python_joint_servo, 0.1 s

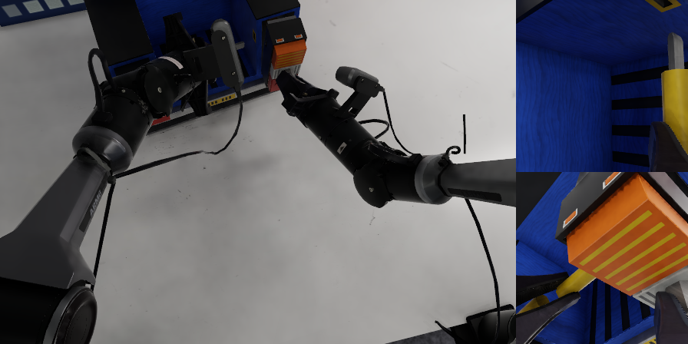R joints 31 110 -47 16 -50 38, 441 -72 135, 92 34 -17, 12 -68 -72, 19. L joints -23 114 -88 -26 18 94, 506 45 152, 66 -43 -62, -71 -8 -70, 16. Camera 91 66 683, 36 -9 -93, -24 -97 0
right.servo_j([0.548, 1.921, -0.814, 0.272, -0.881, 0.671])
right.gripper.move(0.019)
left.servo_j([-0.396, 1.995, -1.532, -0.457, 0.312, 1.633])
left.gripper.move(0.016)

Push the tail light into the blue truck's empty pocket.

right.servo_j([0.532, 1.944, -0.833, 0.268, -0.853, 0.668])
right.gripper.move(0.007)
left.servo_j([-0.410, 1.996, -1.549, -0.403, 0.306, 1.574])
left.gripper.move(0.000)
